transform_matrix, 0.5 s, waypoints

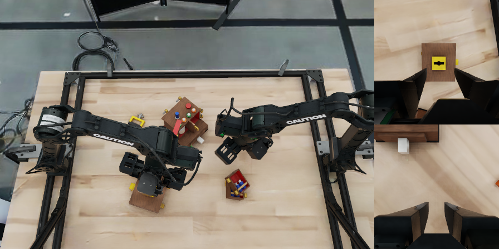R 67 -124 62, 17 20 -96, 73 -68 -1, 22. L -74 138 99, -21 21 -96, 28 95 14, 57. Camera -309 19 1022, 42 1 -91, -1 -100 -1
right matrix: 0.660 0.731 0.170 0.067 0.704 -0.682 0.201 -0.124 0.263 -0.013 -0.965 0.062; gripper: 0.022
left matrix: -0.937 0.278 -0.211 -0.074 0.235 0.950 0.207 0.138 0.257 0.144 -0.956 0.099; gripper: 0.057

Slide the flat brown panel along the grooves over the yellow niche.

right matrix: 0.660 0.732 0.169 0.067 0.705 -0.681 0.199 -0.125 0.261 -0.013 -0.965 0.062
left matrix: -0.937 0.278 -0.210 -0.083 0.236 0.949 0.208 0.143 0.257 0.145 -0.955 0.063; gripper: 0.058
